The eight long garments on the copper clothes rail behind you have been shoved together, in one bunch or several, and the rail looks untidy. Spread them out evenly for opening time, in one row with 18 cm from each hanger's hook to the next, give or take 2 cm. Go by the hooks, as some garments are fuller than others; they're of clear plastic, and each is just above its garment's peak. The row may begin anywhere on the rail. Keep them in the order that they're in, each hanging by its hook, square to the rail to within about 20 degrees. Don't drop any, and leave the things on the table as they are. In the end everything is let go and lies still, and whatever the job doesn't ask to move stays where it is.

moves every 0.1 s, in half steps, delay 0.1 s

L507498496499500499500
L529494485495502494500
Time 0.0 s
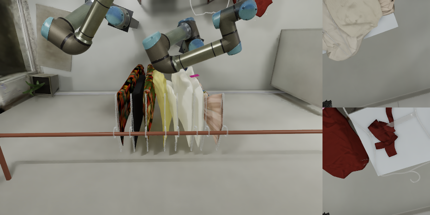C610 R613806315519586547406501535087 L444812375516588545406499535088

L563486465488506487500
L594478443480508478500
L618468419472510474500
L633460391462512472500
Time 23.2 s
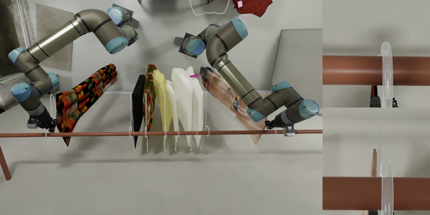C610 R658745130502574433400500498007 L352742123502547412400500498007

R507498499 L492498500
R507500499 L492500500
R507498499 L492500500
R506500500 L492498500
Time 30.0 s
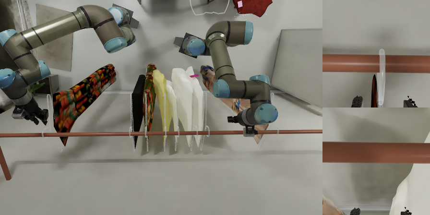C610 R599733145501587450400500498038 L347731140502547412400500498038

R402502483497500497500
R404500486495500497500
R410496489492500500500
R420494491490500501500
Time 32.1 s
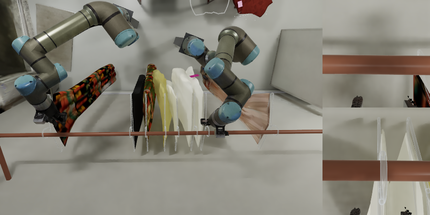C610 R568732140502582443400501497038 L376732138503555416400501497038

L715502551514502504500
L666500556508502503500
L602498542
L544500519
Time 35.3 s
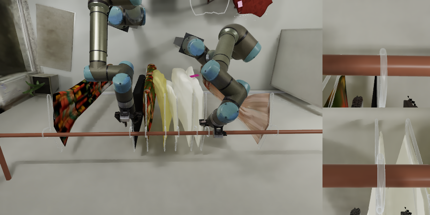C610 R567736137501581441400500498038 L462736136501547412400500498038

R504518486493500501500 L500518479
R502516487494500500500 L501516480
R502514487 L500516482
R502514487494500500500 L501514483
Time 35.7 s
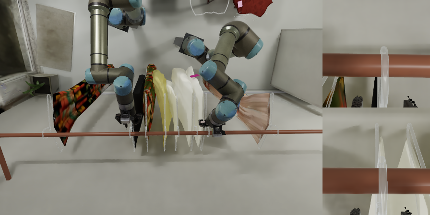C610 R567740134501578438400500498038 L462738133501547412400500498038

R502512490 L499512484
R500512492494500500500 L501512486
R503508492 L501510486
R502508493494500500500 L499510487
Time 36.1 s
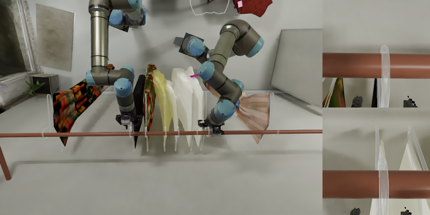C610 R567742131502576435400500498038 L462740130501547412400500498038

R502508493 L501508489
R500508494 L500506492
R502506496 L500508492
R500504497 L500508492
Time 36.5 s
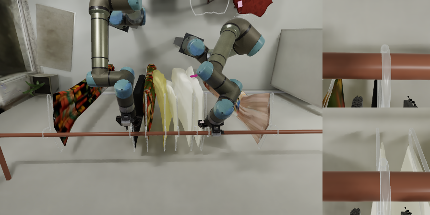C610 R568743130502575434400500498038 L462741129501547412400500498038

R500504497499500501484 L500508492500500500484
R502504496499500501484 L500508492500500500484
R502506496500500500485 L500506494500500500485
R503504497 L500506494
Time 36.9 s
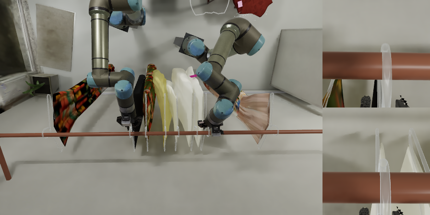C610 R568744129501575433400500498022 L462742128501547411400500498023

R500506497 L500506494
R500506497 L499506493
R499506496 L499506493
R500504497 L500506492
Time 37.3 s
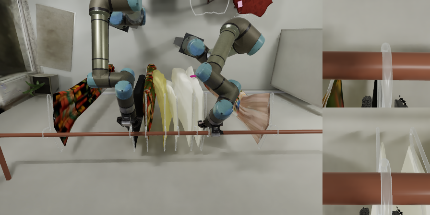C610 R568745129502575434400500498022 L462742127501546411400500498022

R500504497 L502506493
R500506497 L500506494
R502504496 L500504494
R500504497 L500506494
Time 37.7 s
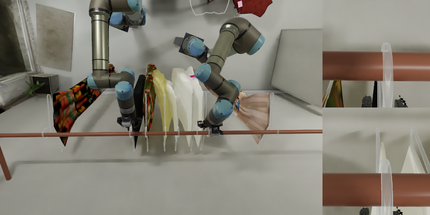C610 R568745128501575434400500498022 L462743126501546411400500498022

R500502497500500500478 L500504494501500499478
R499500499500500500478 L500500497501500499478
R500498500499500501478 L500502497500500500478
R500500500500500500493 L499500499500500500492
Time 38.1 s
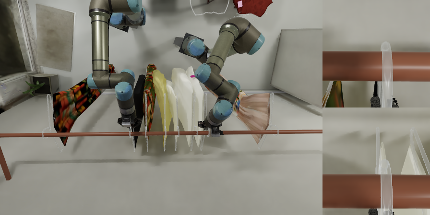C610 R568746128501575434400500498007 L462743126502547412400500498008

R500500500500500500493 L499500499500500500493
R501500501500500500493 L500502500501500501493
hold
hold
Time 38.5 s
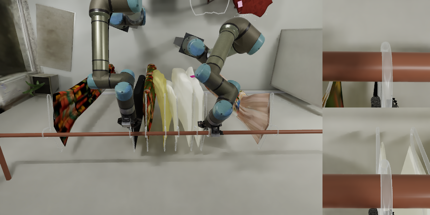C610 R568746128501575434400500498007 L462743126501547412400500499007

hold
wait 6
R506496500 L494496500
R513490499 L489490499
R518490500 L476490500
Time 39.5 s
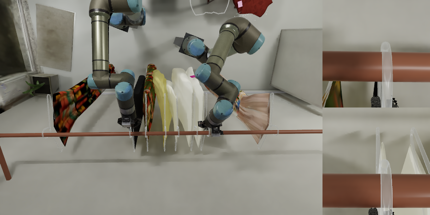C610 R568745128501575433400500498007 L462743125501547412400500498007

R520494498 L470492500
R520498498 L466496501
R523500498 L467496502
R520502498 L467498502
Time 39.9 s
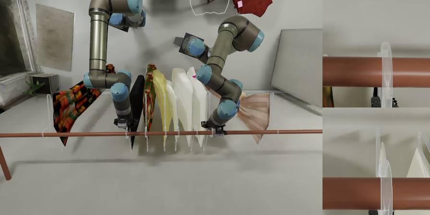C610 R572744128501575433400500498007 L457742125501547412400500498007

R521502500 L467496502
R520500498 L467496502
R517500498 L473496503
R517500498 L473498503
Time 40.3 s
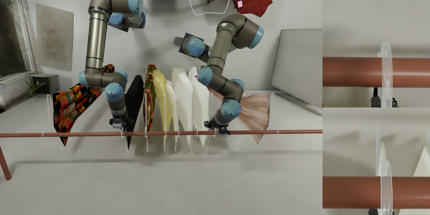C610 R576744128501575433400500498007 L451742125501547412400500498007

R517500498 L471496504
R521500497 L466496504
R521502497 L467496502
R523502498 L467498502
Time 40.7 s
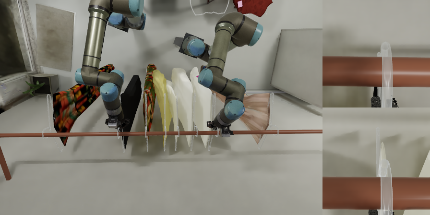C610 R580744128501575433400500498007 L445742125501547412400500498007

R523502498 L467496502
R521500497 L467496502
R516500497 L473496503
R517500498 L474496504
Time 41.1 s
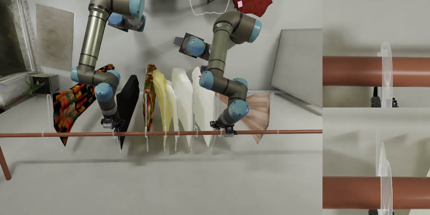C610 R584744128501575433400500498007 L439742124501547412400500498007

R518500500 L473498503
R523500498 L467496502
R520500498 L467496502
R521500497 L469496504
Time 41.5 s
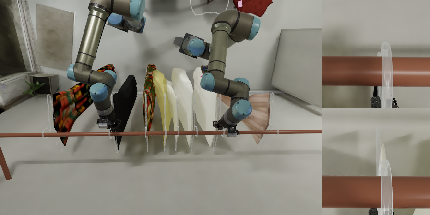C610 R588744129501575433400500498007 L434743124501547412400500498007

R521500497 L469496504
R523498498 L467498502
R517498498 L473496503
R517498498 L474496501
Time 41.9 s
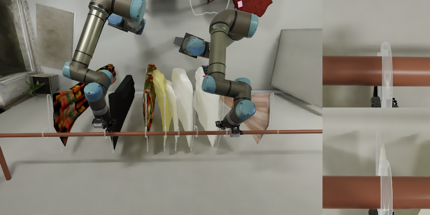C610 R592745129501575434400500498007 L428742124501547412400500498007

R517498498 L473496503
R523498498 L467496502
R523498498 L467496502
R523498498 L469496501
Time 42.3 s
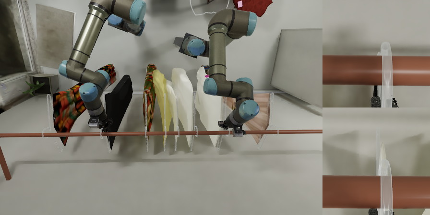C610 R595745129501575434400500498007 L423743124501547412400500498007

R523498498 L469496501
R521498497 L469494501
R517498498 L474496501
R517498498 L474496501
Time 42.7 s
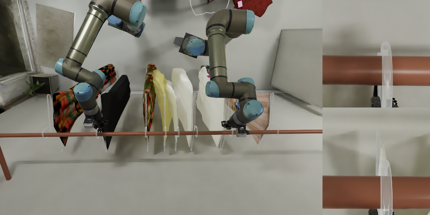C610 R599745129501575434400500498007 L417742124501547412400500498007

R518498500 L472498501
R523498498 L466498501
R523498498 L467498500
R523498498 L467496500
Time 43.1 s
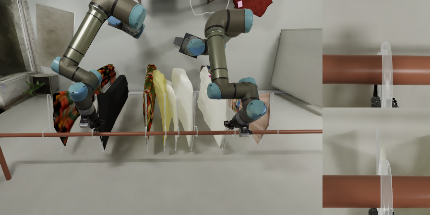C610 R603745129501575434400500498007 L412742124501547412400500498007

R521498497 L467496500
R521498497 L466496501
R519498497 L473498500
R517498498 L476498500
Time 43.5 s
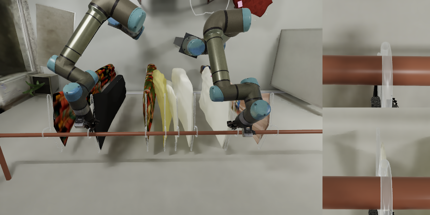C610 R607745129501575434400500498007 L406742124501547412400500498007

R516498499 L477498502
R517498498 L474496501
R516498499 L477496502
R514498498 L480496499
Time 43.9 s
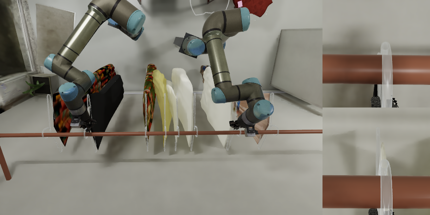C610 R610745129501575434400500498007 L402742124501547412400500498007

R513498499 L482498500
R511498498 L483498499
R509498498 L484498501
R509500498 L487498501
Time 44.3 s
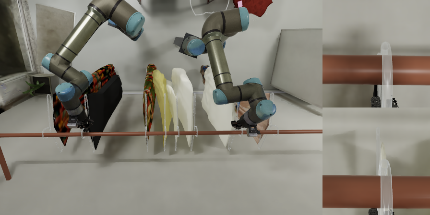C610 R612745129501575434400500498007 L398742124501547412400500498007

R509498498 L489496502
R509498498 L490496501
R506498497 L490496501
R506500497 L492498500
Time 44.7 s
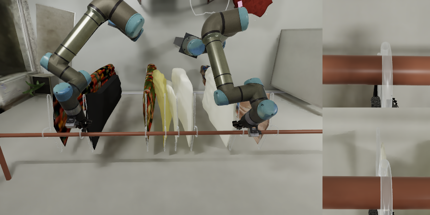C610 R614744129501575434400500498007 L396742124501547412400500498007

R506500497 L492498500
R506498497 L493498501
R504498499 L493496501
R504498499 L494496503
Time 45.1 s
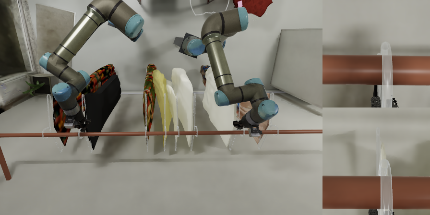C610 R615745129501575434400500498007 L395742124501547412400500498007

L496496501
R503500497 L496498501
R503500497 L496498501
R506500497 L494500500
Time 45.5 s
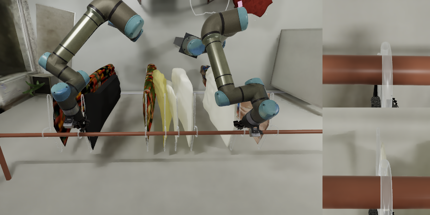C610 R616745129501575434400500498007 L394742124501547412400500498007

R504500499 L494500500
R504502499 L496500501
R504502499 L496500501
R506502497 L496502501
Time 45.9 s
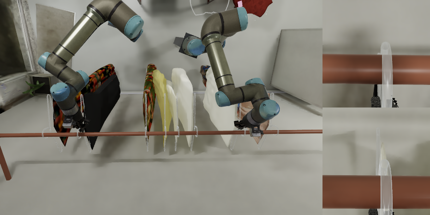C610 R616745129501575434400500498007 L393743124501547412400500498007

R504502499 L496502501
R503502497
hold
hold
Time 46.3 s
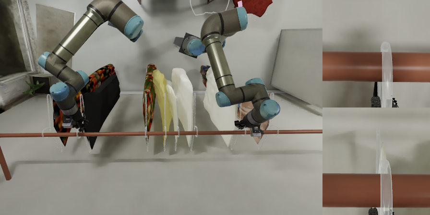C610 R617745129501575434400500498007 L392743124501547412400500498007

hold
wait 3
R500500500500500500531 L500500500500500500531
R500502500500500500531 L500500500500500500531
R500500500500500500531 L500498503500500500531
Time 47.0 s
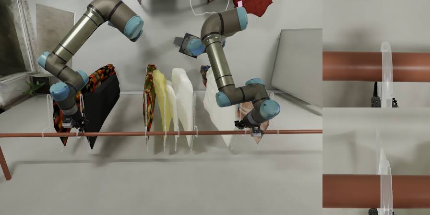C610 R617745129501575433400500498013 L392743124501547412400499498012

R500498503500500500519 L500496503500500500521
R500472527510500499506 L499474538501500499509
R499450550518500500500 L499452571
R499434565524500500500 L498434596
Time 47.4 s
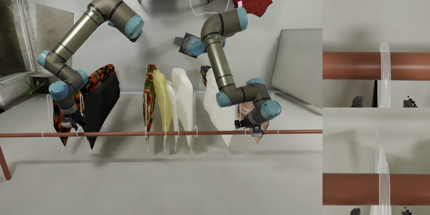C610 R617742131501577436400500498038 L392741128501547412400500499038

R499438562525500501500 L499434595
R501436564527500500500 L499434595
R501436561527500500500 L499434595
R502462538516500499500 L500458559
